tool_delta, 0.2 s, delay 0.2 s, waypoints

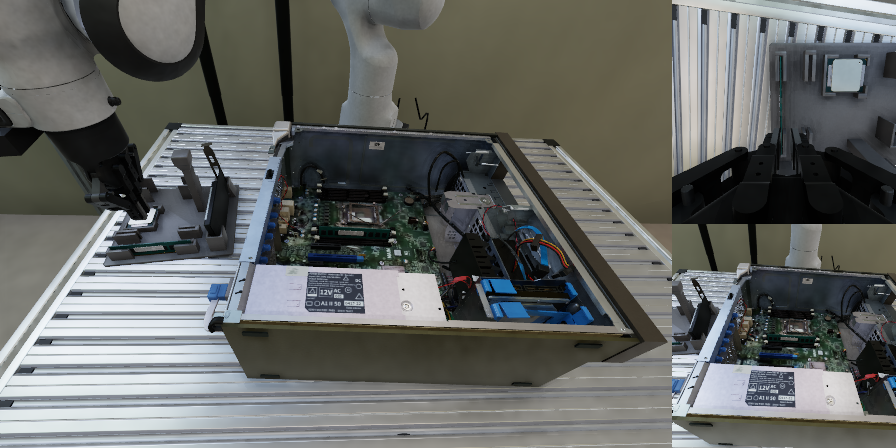R -298 334 341, 2 100 2, -16 -2 99, 10. Camera 453, 4 72 69, 100 -5 0

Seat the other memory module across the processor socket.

R504498538502503500499
